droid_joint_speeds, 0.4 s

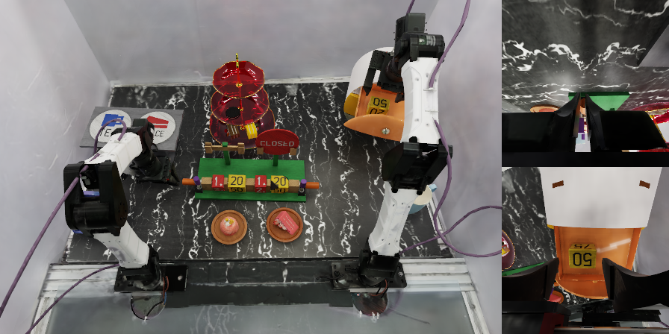R joints -6 120 140 -80 5 11, 450 -365 257, 49 -15 -86, -32 -95 -2, 77. L joints 3 97 62 -55 6 -86, 289 265 49, 2 -9 -100, 100 -3 2, 5. Camera -189 3 940, 51 1 -86, -1 -100 -2

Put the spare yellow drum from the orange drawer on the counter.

[0.01, 0.00, 0.04, -0.15, 0.01, 0.05, 0.18, 0.00, 0.00, 0.00, 0.00, 0.00, 0.00, 0.96]
